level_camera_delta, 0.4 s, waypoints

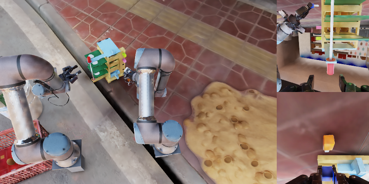R -9 1345 1004, -42 65 64, -83 0 -55, 21. L -359 1119 862, 80 -25 55, -57 0 82, 52. Camera 1546, 5 85 52, 100 -6 0

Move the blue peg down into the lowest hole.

R494511506500500500479 L499499500499501499499
